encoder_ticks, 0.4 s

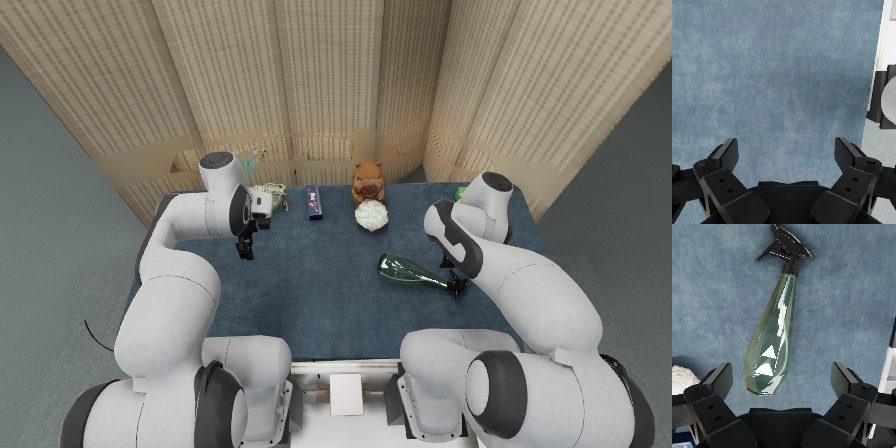R joints -2 -38 -11 -163 2 125 36, 319 -294 236, 2 15 -99, -100 7 -1, 85. L joints 0 -39 0 -154 -1 113 46, 329 249 300, -2 -2 -100, -100 -1 2, 85. Camera -186 16 1153, 56 0 -83, -3 -100 -1
2021,1618,1920,198,2075,3468,2459,85,2049,1599,2050,299,2037,3332,2566,85

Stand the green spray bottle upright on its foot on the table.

2019,1705,1800,163,2135,3577,2342,85,2049,1599,2050,299,2037,3332,2566,85
